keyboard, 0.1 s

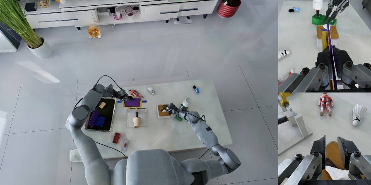R 207 1302 461, -62 59 51, 63 0 77, 22. L -55 1190 486, 87 49 -7, 0 -14 -99, 5. Camera 1474, -1 91 42, 100 1 0

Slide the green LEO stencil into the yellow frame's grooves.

R> a10 r8 w2 q3 l1 z8 L> a8 r5 z17
